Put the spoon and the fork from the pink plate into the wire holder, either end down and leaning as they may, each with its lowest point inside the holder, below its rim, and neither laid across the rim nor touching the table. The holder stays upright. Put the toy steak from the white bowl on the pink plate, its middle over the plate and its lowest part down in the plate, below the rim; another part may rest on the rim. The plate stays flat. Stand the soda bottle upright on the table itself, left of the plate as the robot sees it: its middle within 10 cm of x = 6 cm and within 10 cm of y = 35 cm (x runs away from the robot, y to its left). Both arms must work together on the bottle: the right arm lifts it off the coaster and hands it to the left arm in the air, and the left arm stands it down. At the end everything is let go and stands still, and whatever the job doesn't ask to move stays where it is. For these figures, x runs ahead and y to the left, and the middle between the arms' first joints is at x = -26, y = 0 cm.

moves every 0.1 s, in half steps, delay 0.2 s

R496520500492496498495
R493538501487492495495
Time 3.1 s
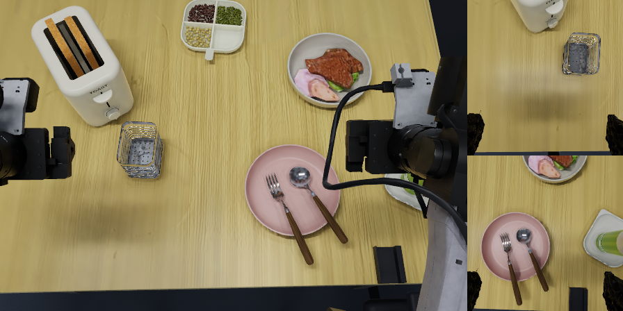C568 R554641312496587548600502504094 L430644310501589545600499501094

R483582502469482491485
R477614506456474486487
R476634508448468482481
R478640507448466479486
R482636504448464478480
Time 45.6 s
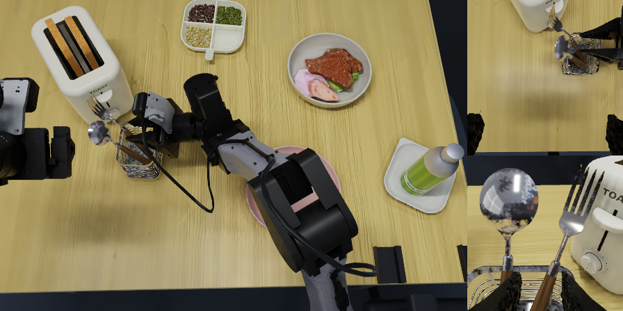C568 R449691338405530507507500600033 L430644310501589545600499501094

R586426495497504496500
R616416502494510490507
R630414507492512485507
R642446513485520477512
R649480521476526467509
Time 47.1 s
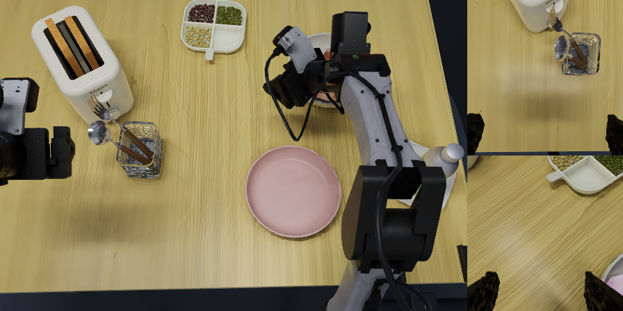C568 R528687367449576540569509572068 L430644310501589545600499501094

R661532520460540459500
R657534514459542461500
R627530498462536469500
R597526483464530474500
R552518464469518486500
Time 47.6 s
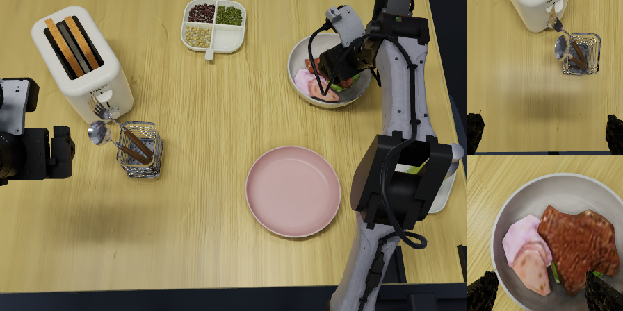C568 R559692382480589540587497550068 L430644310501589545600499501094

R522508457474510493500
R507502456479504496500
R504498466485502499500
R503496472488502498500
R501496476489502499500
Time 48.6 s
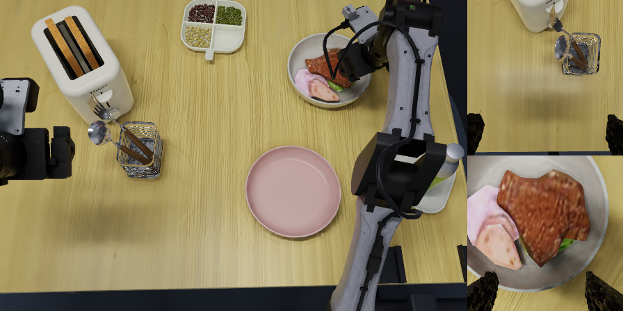C568 R566694378489595530590497543068 L430644310501589545600499501094

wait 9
R500510504
R498520508
R497540510
R497560514497498501500
R494572520497498501493
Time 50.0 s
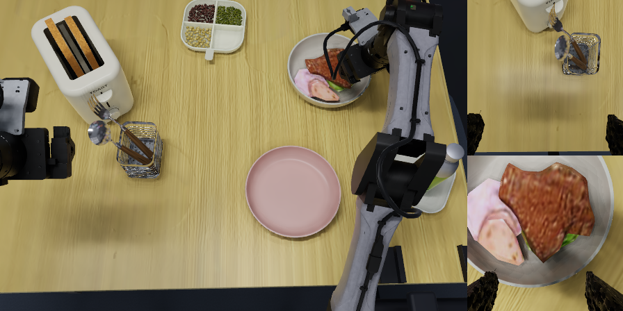C568 R566695377489595528590498543068 L430644310501589545600499501094

R496572525500496500493
R494560524502496501493
R493548521
R492532516
R491520513
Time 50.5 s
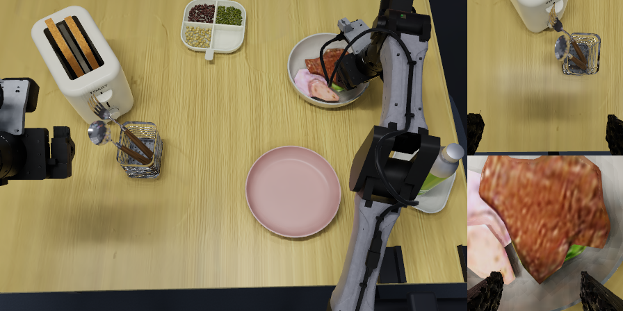C568 R567707379488596525590500543059 L430644310501589545600499501094

R491514509
R492512507
R490512506
R491512504
R491510504
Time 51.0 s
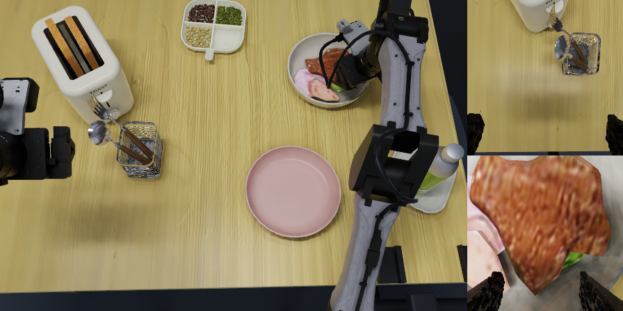C568 R567708380488596526590499543059 L430644310501589545600499501094

R494504503
R494498503
R494496503
R495494502
R495494502
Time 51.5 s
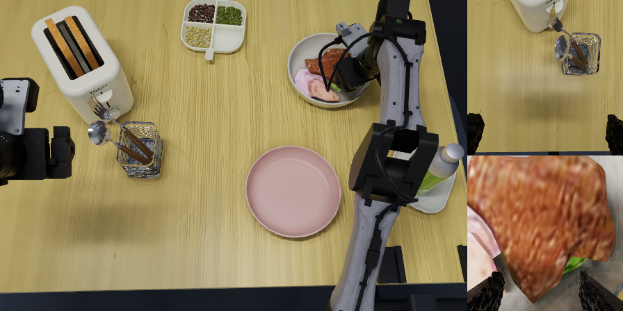C568 R567710380488596526590499544059 L430644310501589545600499501094

R495494502
R495494502
R497494501
R499494502
R502494501
R502494501
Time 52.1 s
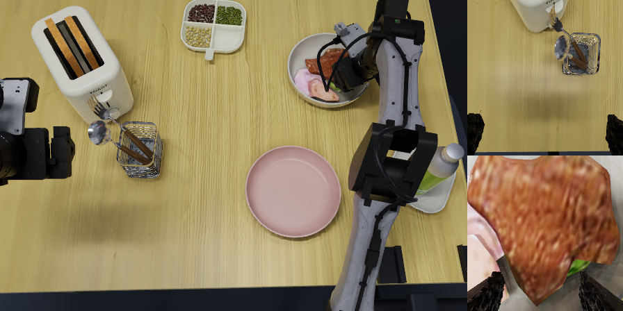C568 R566710381488596526590500544059 L430644310501589545600499501094

R502494501
R502494501
R502494501
R502494501
R500496500
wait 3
R501504498
R501510498
R501516498
R499522497
R499524497
R502514501
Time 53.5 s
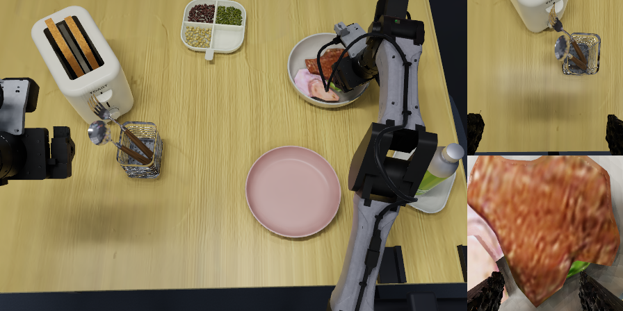C568 R566712380487596525590500544059 L430644310501589545600499501094

R502506505
R502506505
R501506503
hold
R502494501
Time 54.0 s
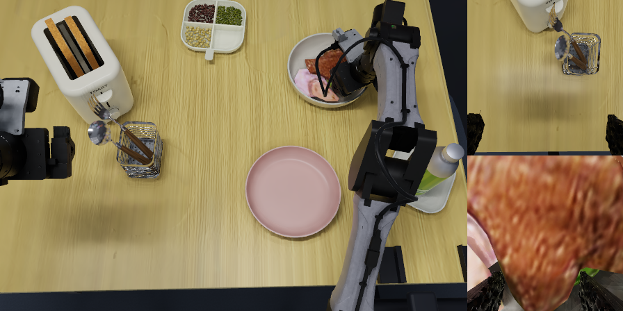C568 R566716380487596524590501544059 L430644310501589545600499501094

R502494501
R500494500
R501494498
R501494498
R501494498
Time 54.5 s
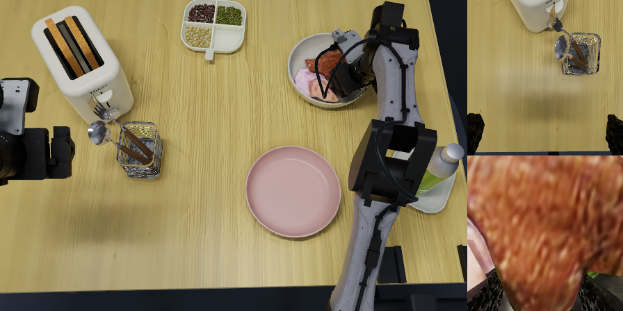C568 R566716380487596526590500544059 L430644310501589545600499501094

R501494498
R501494498
R501494498
R501494498
R501496498
R501496498
R501496498
R501496498
hold
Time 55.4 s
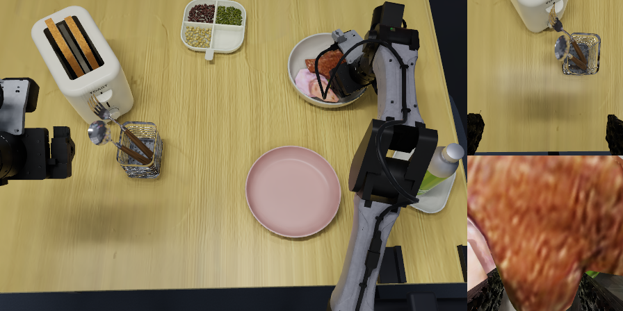C568 R566715380487596526590500544059 L430644310501589545600499501094

hold
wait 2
R502500501500500500494
R502500501500500500494
R502500501500500500487
R500500500500500500487
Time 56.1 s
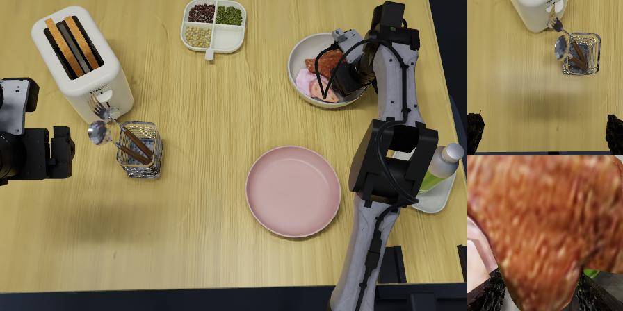C568 R566715381487596526590500544054 L430644310501589545600499501094

R500500500500500500487
R500500500500500500494
R500500500500500500494
R500500500500500500494
R500500500500500500504
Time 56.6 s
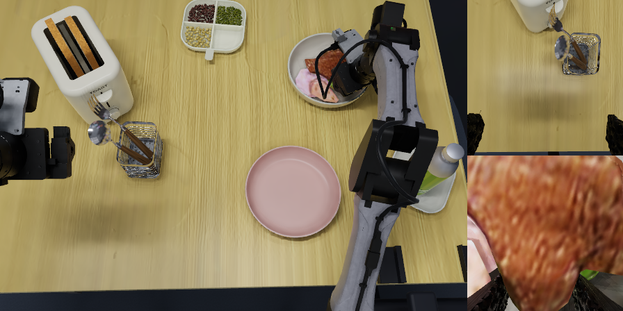C568 R566715381487596526590500544050 L430644310501589545600499501094

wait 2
R500492500
R500486500502500501500
R499468502505500503500
R499450502509500505500
R496434503512500504500
R495426504514500507500
R496438503511500508500
R496458500509500509500
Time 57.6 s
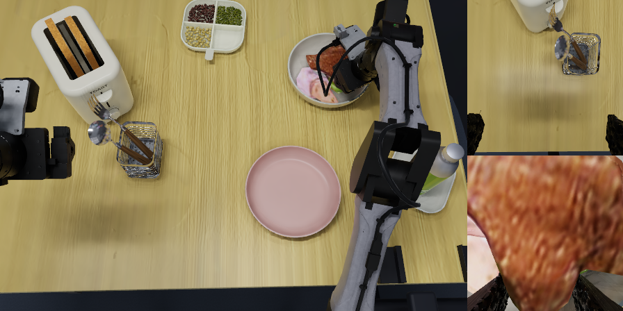C568 R566708381488595530590498544050 L430644310501589545600499501094

R497480501505500507500
R497490501503500506500
R496494500503498506500
R496494500502498505500
R497494501503500506500
